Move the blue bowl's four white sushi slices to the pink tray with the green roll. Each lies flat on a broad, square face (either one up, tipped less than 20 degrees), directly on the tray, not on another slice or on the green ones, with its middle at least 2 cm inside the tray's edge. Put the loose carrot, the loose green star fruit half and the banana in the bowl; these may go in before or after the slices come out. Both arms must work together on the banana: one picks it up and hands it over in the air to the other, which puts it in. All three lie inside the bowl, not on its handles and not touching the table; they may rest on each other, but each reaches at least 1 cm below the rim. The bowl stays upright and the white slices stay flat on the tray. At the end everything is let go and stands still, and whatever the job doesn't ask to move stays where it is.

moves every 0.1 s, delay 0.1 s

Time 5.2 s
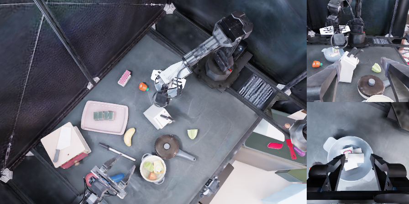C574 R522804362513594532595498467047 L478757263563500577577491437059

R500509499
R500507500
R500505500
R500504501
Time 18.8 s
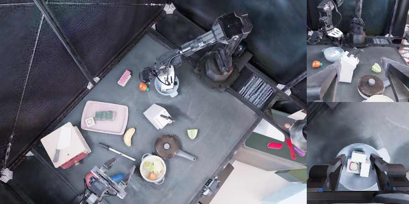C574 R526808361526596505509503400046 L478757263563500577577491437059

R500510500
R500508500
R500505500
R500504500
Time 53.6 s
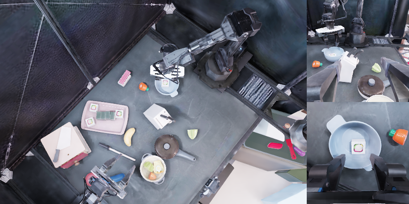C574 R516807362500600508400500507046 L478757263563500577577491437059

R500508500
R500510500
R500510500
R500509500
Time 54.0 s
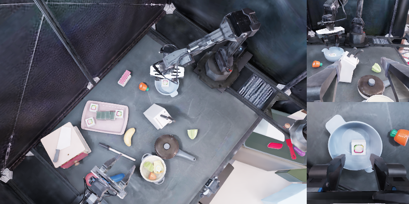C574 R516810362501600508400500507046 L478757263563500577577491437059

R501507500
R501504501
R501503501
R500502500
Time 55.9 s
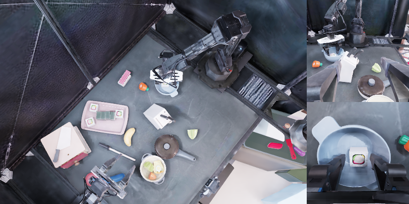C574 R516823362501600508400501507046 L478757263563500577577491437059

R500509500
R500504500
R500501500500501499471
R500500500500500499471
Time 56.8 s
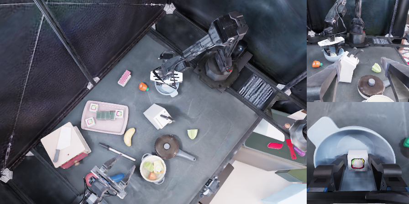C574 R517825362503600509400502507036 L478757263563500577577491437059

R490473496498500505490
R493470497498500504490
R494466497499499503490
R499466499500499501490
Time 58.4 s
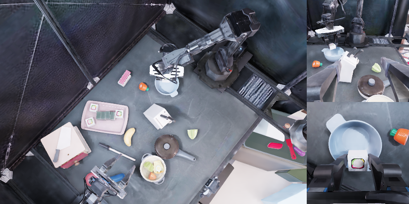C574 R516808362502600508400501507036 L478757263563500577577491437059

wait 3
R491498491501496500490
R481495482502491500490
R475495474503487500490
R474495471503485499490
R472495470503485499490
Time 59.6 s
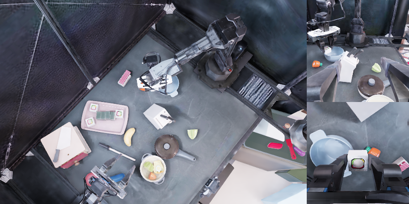C574 R500803347498599513402500481036 L478757263563500577577491437059

R481499478502489500490
R480499478502489500490
R476499475503488500490
R472500470504486501490
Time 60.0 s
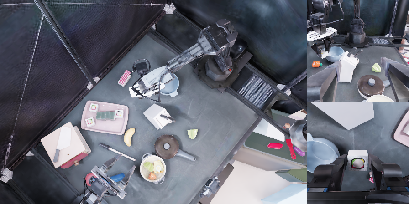C574 R491802339496599514405501467036 L478757263563500577577491437059

R481500477503490501490
R480501478502489501490
R476502475502488501490
R472502470503486502490
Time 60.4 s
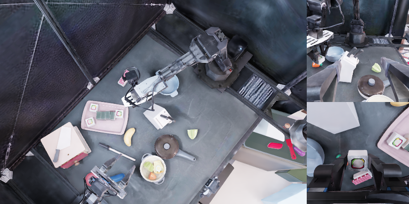C574 R483802331493598516411501454036 L478757263563500577577491437059

R481502477502490501490
R480503477502489502490
R475506475502488502490
R472507469502486502490
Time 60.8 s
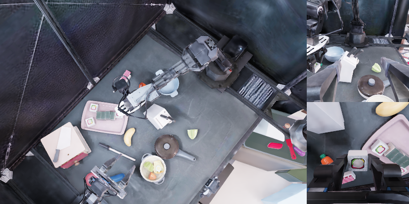C574 R475804323489598517418501442036 L478757263563500577577491437059

R481505477502490502490
R481505477502490502490
R476507474502488503490
R473509470502486503490
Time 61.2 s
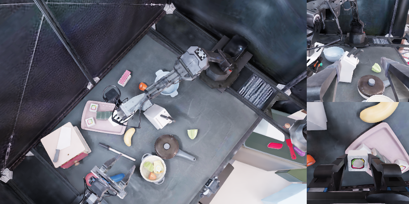C574 R467807315485597517427501432036 L478757263563500577577491437059

R480505477501490502490
R487515481501492501490
R489524483501493501490
R492523486501494502490
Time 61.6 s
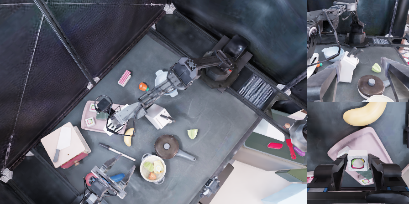C574 R461813309483597517435502424036 L478757263563500577577491437059

R497521489500496502490
R500520494
R502521498501499500490
R503521500
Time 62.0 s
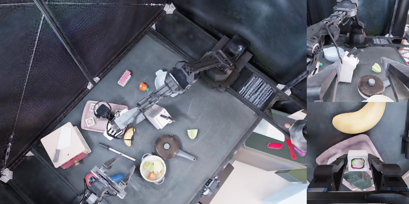C574 R459821307482597516437501422036 L478757263563500577577491437059

R504512500
R503506499
R502501498500500501514
R504501499500500500511
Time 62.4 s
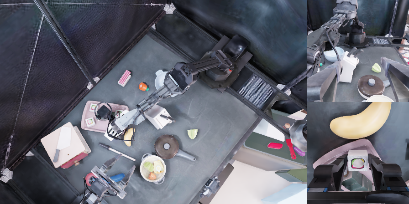C574 R459824307482597517437502422037 L478757263563500577577491437059

R504501499501500500508
R504499498
R501488498
R500477497499499501500
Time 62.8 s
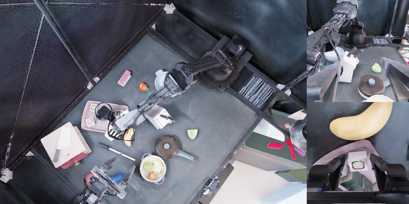C574 R460825307482597518437503422046 L478757263563500577577491437059

R498462506499497502500
R496449515498494504500
R496444532499490506500
R497449546500487506500
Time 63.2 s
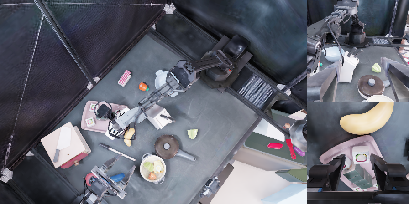C574 R461814310480597517444503417046 L478757263563500577577491437059

R497454554500485506500
R498456555501485506500
R500457554500485507500
R502459552500485506500
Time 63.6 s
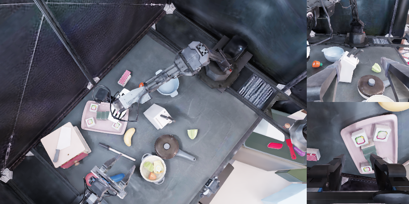C574 R461801328473595513462502408046 L478757263563500577577491437059

R502467543500488505500
R501476533500493504500
R500483524500495503500
R501487517500496502500
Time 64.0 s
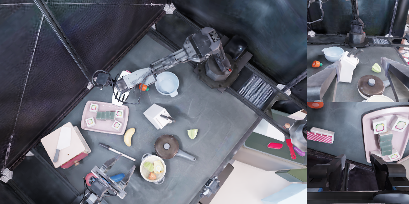C574 R462793340468594511473502404046 L478757263563500577577491437059

R500487515499497502500
R499488514499498502500
R498486513499497503500
R498484514499496503500
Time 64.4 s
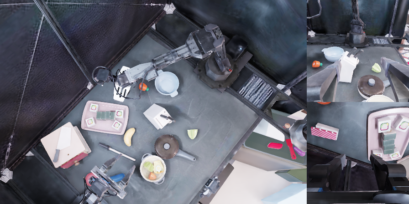C574 R463791343467594509478502402046 L478757263563500577577491437059

R498486511499497503500
R498490508
R499494504
R499495503
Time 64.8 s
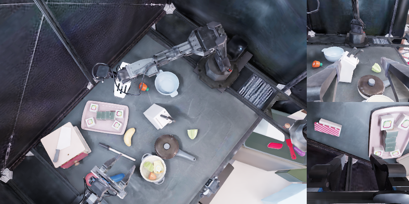C574 R463789345465593508480501402046 L478757263563500577577491437059

R498495502
R498494503
R498496503
R499497502
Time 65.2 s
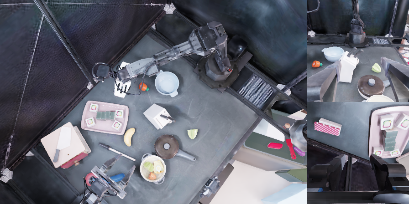C574 R462788346464593507481500402046 L478757263563500577577491437059

R499498501
hold
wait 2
L500502502498500502500
L499504505496500504500
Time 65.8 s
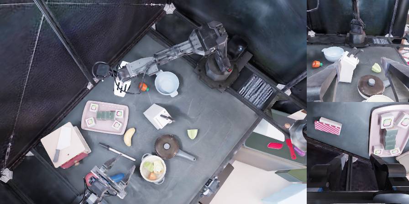C574 R462788346464593507480500402046 L478758263564501577577492437059

L499508508492499508500
L497509510490499512500
L497512512487498514500
L496514512486498514500
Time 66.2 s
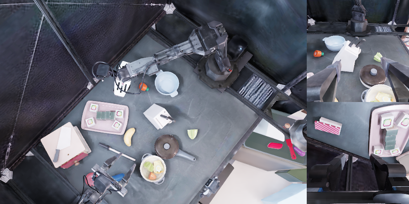C574 R462788346464593507480500402046 L478762265561519577579494439059

L497514511485498514494
L498514511484497513494
L499514511484496512494
L499515511485495513500
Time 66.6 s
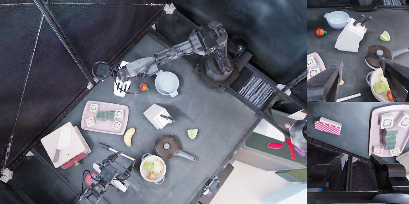C574 R462788346464593507480500402046 L477769268553544572582496442053

L498515511486494513500
L498515511486494512500
L498516512486491511500
L498515513486489509500
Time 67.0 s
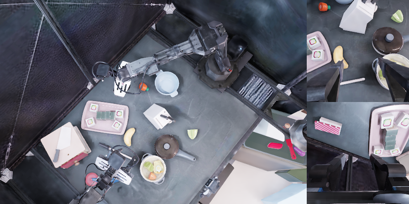C574 R462788346464593507480500402046 L476777272538565566587499451052

L498518514488487507500
L498520516489486506500
L496524519490485505500
L495526521490486504500
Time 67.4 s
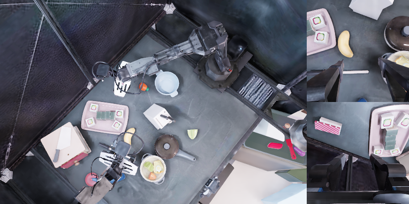C574 R462788346464593507480500402046 L475786277521578559594500467051

L495518516494489502500
L494519517494489501500
L494522520493488501500
L494522520493489501500
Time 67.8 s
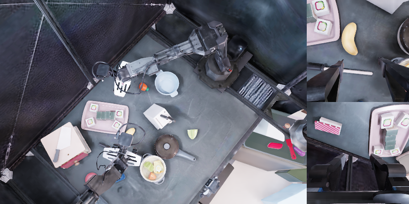C574 R462788346464593507480500402046 L474797282511585552598501479051

L495520519494489500500
L496519517495490499500
L497516516496491499500
L498510514497493499500
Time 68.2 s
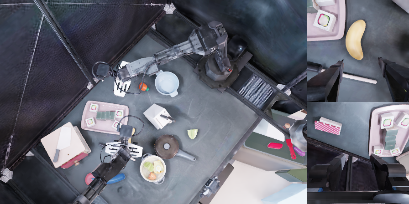C574 R462788346464593507480500402046 L472806287504589545599501490051

L498505513499494499500
L498503511499494498500
L498502510499495498500
L499497508501497498500
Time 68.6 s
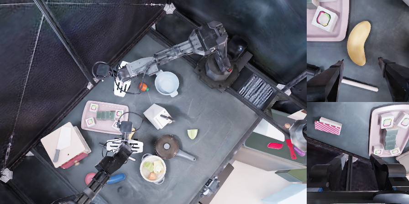C574 R462788346464593507480500402046 L472811289501591541600501495051

L499494506502498499500
L500492505
L500492504
L500491505
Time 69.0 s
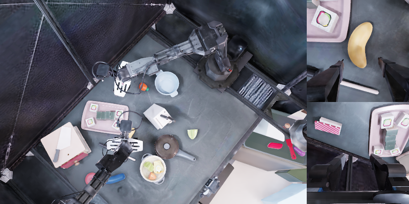C574 R462788346464593507480500402046 L471811290501591541600501496051

L500491504
L500493503
L500493503
L499498502
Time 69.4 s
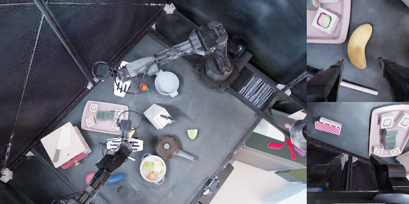C574 R462788346464593507480500402046 L472810290501591542600500496051

L499503501
L500506500
L499510499
L498512497
